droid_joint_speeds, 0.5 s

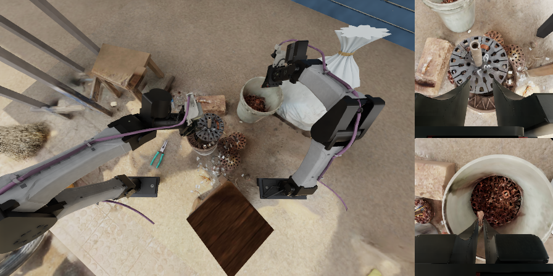R joints 4 134 112 -35 -9 -1, 553 -307 309, 54 19 -82, 16 -98 -13, 8. L joints -40 86 59 -10 29 20, 270 53 412, 23 -82 -52, -96 -27 0, 37. Camera 97 12 884, 24 0 -97, 1 -100 0

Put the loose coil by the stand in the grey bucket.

[-0.01, 0.44, -0.31, 0.75, 0.03, -0.03, 1.00, 0.00, 0.00, 0.00, -0.01, 0.00, 0.00, 0.58]
